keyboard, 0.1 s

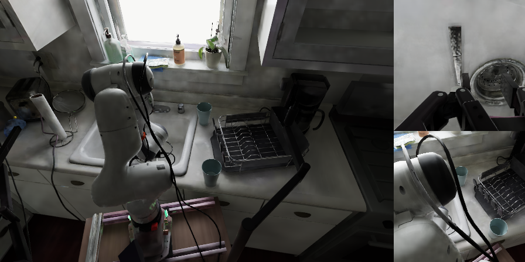R -278 1000 769, -3 99 17, -100 -1 -9, 40. Camera 1094, 0 72 70, 100 0 0

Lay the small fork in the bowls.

> d4 f3 w3
